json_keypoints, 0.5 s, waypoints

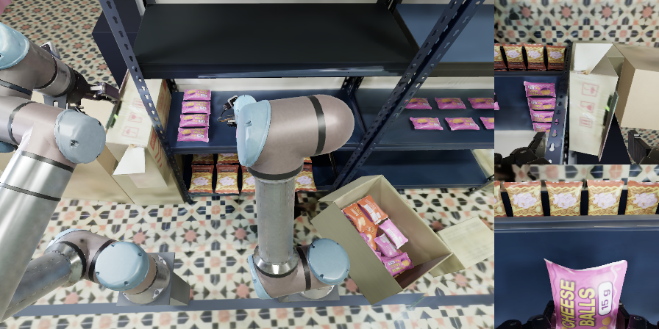R 611 -60 607, 48 0 -88, 0 100 0, 63. L 374 336 993, 50 1 -87, -3 100 -1, 88. Camera -147 -35 1507, 53 -3 -85, -3 -100 2
{"right": {"points": [553.5, -59.5, 712.7, 610.9, -101.0, 607.4, 611.2, -18.2, 607.4]}, "left": {"points": [313.6, 335.1, 1097.1, 372.2, 389.8, 992.8, 375.0, 282.3, 993.4]}}

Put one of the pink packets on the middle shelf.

{"right": {"points": [555.2, -59.7, 699.6, 613.0, -102.1, 594.6, 613.1, -18.4, 594.3]}}
